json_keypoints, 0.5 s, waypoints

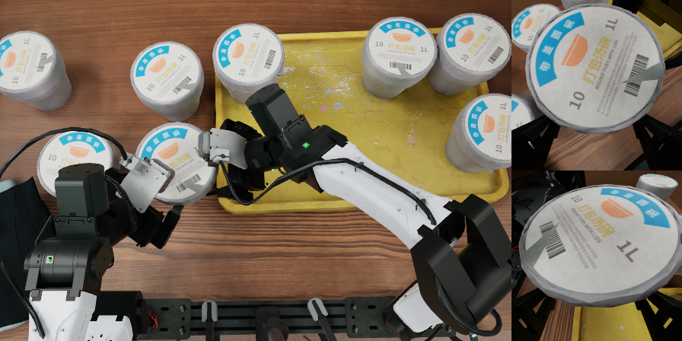R 260 94 151, -1 79 -61, 100 2 0, 94. L 208 191 167, 55 -34 -77, -58 -81 -6, 94. Camera 19 16 897, 30 1 -95, -1 -100 -1
{"right": {"points": [261.7, -0.8, 224.3, 203.5, 93.5, 151.2, 317.1, 95.3, 151.3]}, "left": {"points": [143.0, 231.8, 259.1, 175.2, 145.5, 163.5, 241.7, 237.4, 170.4]}}

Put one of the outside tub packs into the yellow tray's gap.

{"right": {"points": [256.6, -73.9, 221.7, 199.7, 28.3, 158.7, 313.2, 24.9, 153.4]}, "left": {"points": [187.8, 174.4, 264.9, 201.5, 76.0, 177.1, 287.2, 150.0, 180.5]}}
